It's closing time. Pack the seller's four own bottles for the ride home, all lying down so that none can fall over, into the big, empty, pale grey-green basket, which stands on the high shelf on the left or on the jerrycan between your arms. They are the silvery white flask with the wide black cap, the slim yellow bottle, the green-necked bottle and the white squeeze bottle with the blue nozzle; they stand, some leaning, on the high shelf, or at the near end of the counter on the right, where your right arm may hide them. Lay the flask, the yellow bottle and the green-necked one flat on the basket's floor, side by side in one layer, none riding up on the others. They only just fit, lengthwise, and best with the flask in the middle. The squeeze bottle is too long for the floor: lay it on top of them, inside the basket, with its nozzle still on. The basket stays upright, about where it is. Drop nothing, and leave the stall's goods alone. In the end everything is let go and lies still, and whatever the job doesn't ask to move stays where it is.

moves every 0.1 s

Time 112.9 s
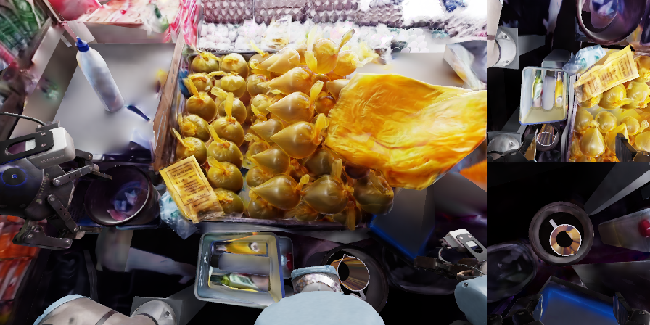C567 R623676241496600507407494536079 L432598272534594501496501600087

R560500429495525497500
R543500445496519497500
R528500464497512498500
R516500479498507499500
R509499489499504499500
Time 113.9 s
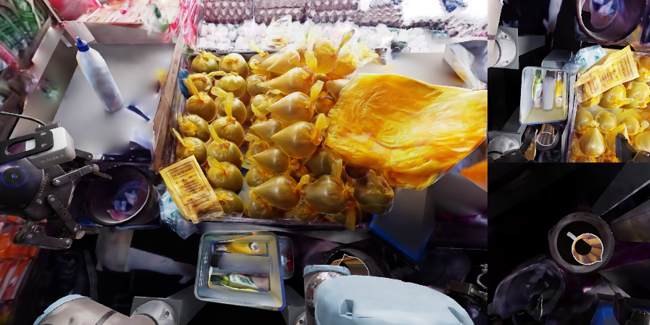C567 R636676225500600503416498554079 L432598272534594501496501600087

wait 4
L500499504500499500500
L502499516501497498500
L504499534502493496500
L505499556503489494500
L504501579504484492500
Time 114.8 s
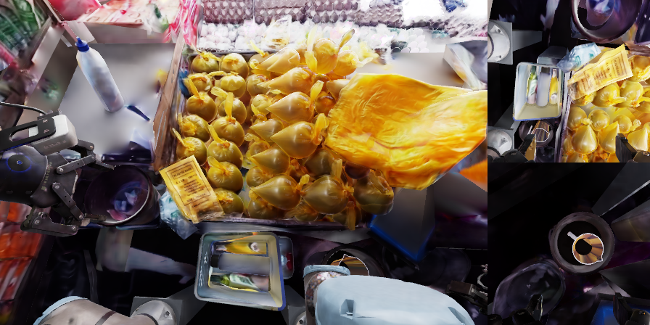C567 R636676225501600503416499554079 L432598279536593504491500600087

L500503601506480489500
L491507620507477487500
L480512636508474485500
L480511608507480489500
L468517614507479488500
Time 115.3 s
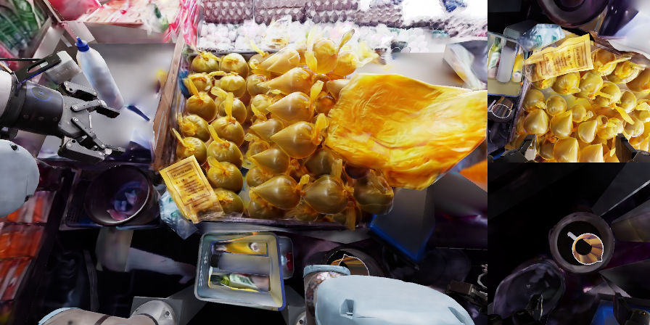C567 R636676225500600503416499554079 L429600313545587520468495595087

L454523620508477487500
L460520595507482490500
L445527604508479488500
L429534607510478487500
L440529585508482490500
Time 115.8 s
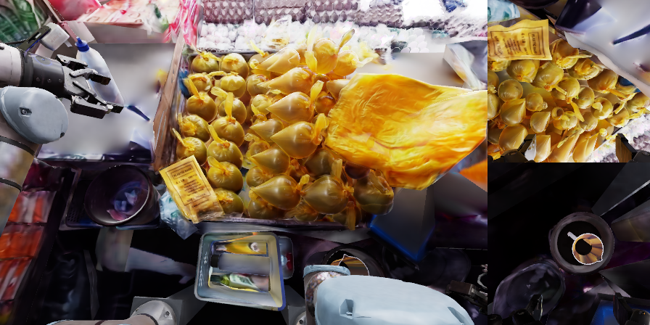C567 R636676225500600503416499554079 L414607345549579537448493585087

L425537588509481489500
L412543585510480489500
L428536566508484491500
L416542564509483491500
L410547558509483491500
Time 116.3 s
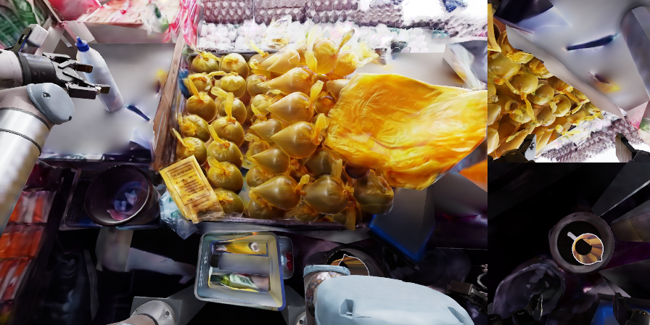C567 R636676225500600503416499554079 L391619368548570553432492573087

L402552553510483490500
L401554545510484491500
L408551535509485492500
L422544524508488493500
L442533515506491495500
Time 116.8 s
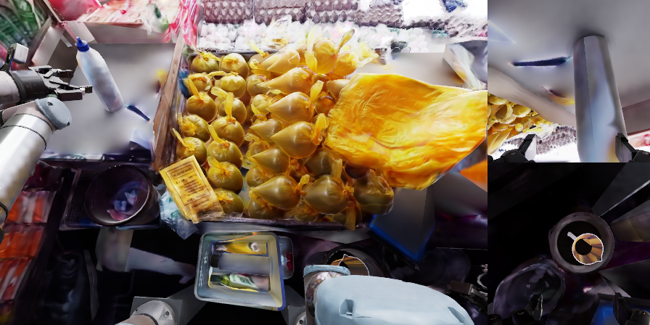C567 R636676225500600503416499554079 L363633380544560567420491560087

L462522509504494497500
L478513505502497498500
L489507503
L495503501
L497502501
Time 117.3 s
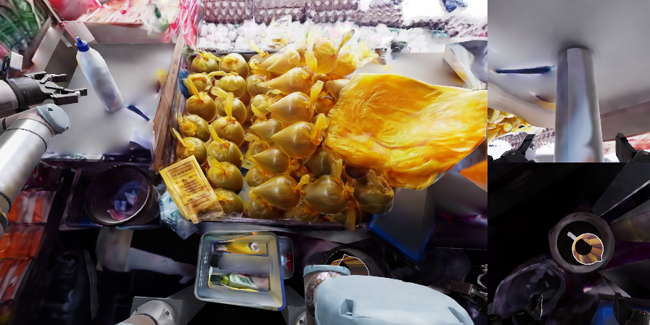C567 R636676225500600503416499554079 L356638381543557570418492557087

hold
hold
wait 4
L503504503500499500500
L504508507500498500500
L506512511500496500500
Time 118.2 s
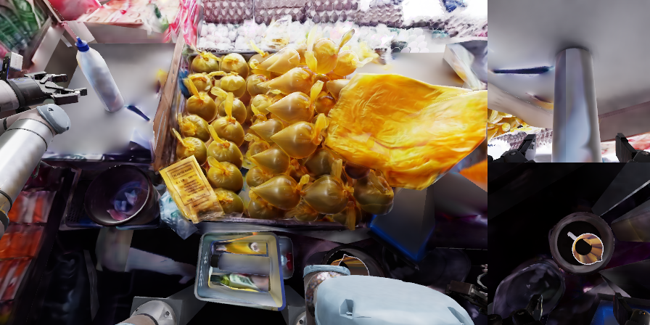C567 R636676225500600503416499554079 L356638382542557571418492556087

L508516513500496500500
L508518515499495500500
L508519515499495500500
L508519515499495500500
L508520515500495500500
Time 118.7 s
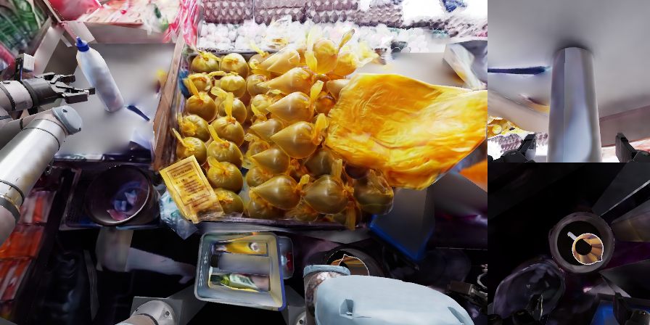C567 R636676225500600503416499554079 L358643387539557572415492552087

L507516512500496500500
L507515512
L508515513
L509515514
L509515516
